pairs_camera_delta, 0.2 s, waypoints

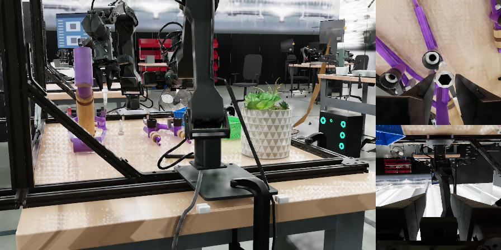R -75 -137 1312, -37 7 93, -93 4 -37, 32. L -265 -124 1273, 9 98 -16, 96 -12 -24, 20. Camera 269, 0 -98 -17

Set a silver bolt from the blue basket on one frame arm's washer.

R: rotation rx=-0.1 ry=+0.0 rz=+0.0 grip=+1 | L: position x=-18 y=+8 z=+0 rotation rx=-0.6 ry=+1.6 rz=-0.2 grip=-20
